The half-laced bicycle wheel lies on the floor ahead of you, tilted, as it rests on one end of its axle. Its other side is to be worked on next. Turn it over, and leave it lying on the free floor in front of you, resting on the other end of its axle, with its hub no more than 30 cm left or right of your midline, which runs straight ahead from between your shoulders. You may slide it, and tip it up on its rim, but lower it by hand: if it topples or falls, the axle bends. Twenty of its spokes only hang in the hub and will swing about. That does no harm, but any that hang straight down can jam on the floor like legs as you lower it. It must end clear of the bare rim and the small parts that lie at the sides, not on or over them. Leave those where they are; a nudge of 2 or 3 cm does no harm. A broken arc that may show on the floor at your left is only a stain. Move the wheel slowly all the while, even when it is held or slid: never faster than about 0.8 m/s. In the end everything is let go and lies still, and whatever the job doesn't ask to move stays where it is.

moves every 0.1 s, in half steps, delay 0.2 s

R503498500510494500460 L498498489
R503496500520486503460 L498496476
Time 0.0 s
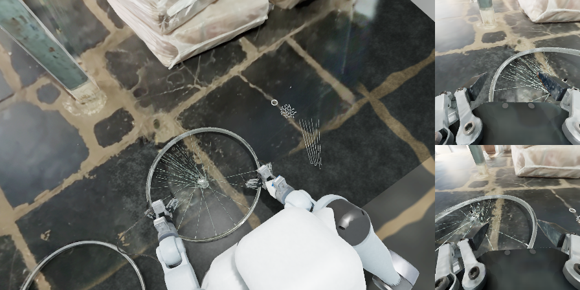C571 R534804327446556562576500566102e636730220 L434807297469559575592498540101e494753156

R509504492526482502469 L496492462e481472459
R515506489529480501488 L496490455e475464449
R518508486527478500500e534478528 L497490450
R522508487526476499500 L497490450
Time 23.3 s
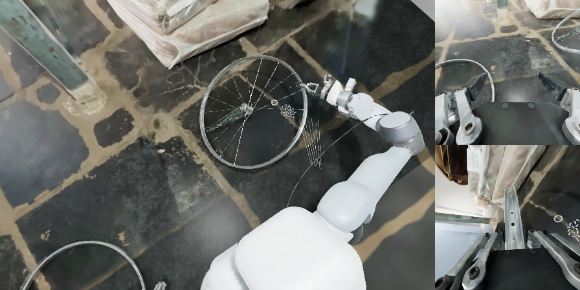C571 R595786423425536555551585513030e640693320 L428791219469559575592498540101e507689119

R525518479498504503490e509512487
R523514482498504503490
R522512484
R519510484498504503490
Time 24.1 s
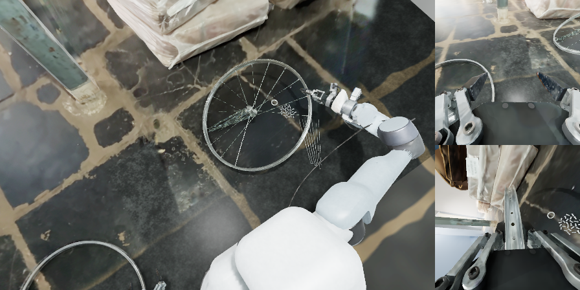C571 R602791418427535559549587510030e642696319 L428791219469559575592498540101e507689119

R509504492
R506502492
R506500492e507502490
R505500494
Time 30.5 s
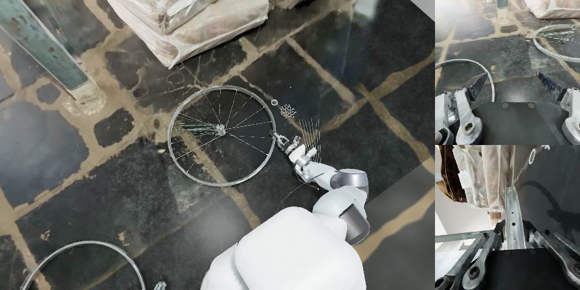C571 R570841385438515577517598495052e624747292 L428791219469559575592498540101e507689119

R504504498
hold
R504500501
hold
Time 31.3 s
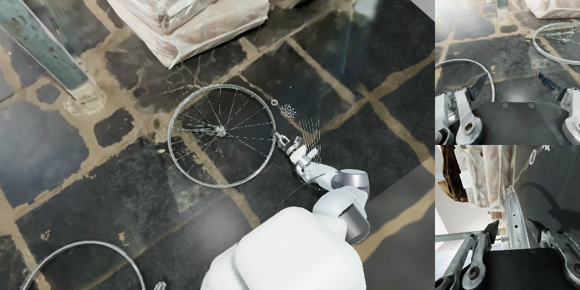C571 R575840382438515577517598495065e627745290 L428791219469559575592498540101e507689119

R542486464500500500510
R541464468500500500524
R542442466500500500522
R536426472500500500515e573428479
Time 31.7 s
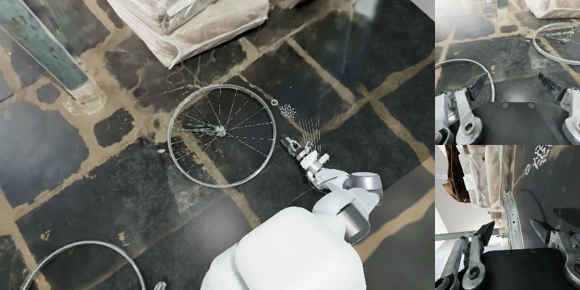C571 R586836375438515577517598495086e636738287 L428791219469559575592498540101e507689119

R516424475e563430479
R502450487
R496482495
R494500498
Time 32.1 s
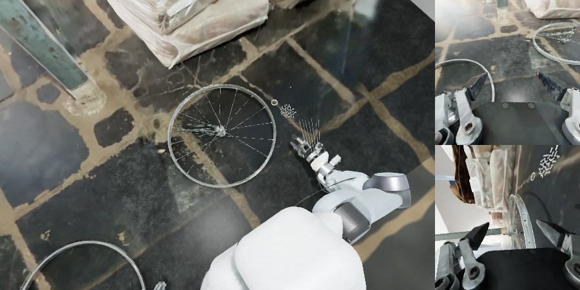C571 R592822371438515577518598495101e647727285 L428791219469559575592498540101e507689119

hold
hold
hold
hold
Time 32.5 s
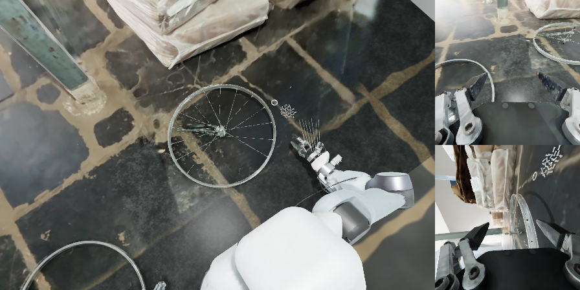C571 R592822370438515577517598495101e648726284 L428791219469559575592498540101e507689119

hold
hold
hold
hold
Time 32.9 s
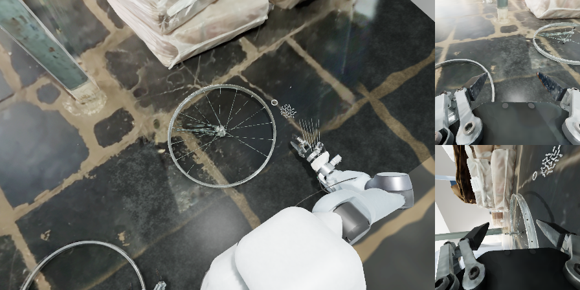C571 R591822370438515577517598495101e648726284 L428791219469559575592498540101e507689119

hold
hold
hold
hold
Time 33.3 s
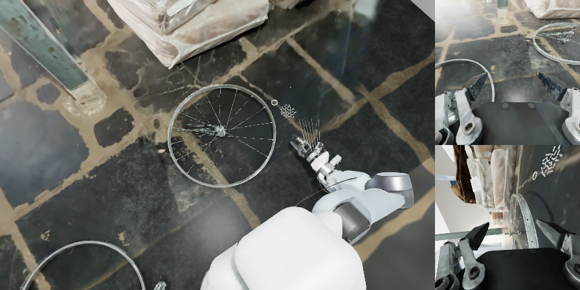C571 R591822370438515577517598495101e648726284 L428791219469559575592498540101e507689119

hold
hold
hold
hold
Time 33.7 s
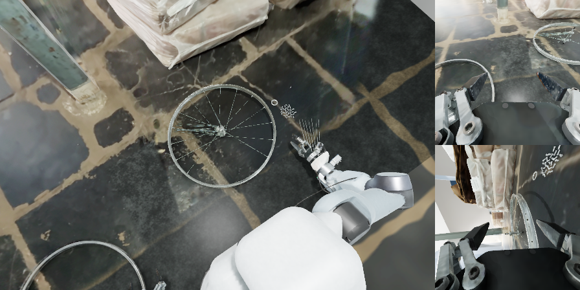C571 R591822370438515577517598495101e648726284 L428791219469559575592498540101e507689119

done
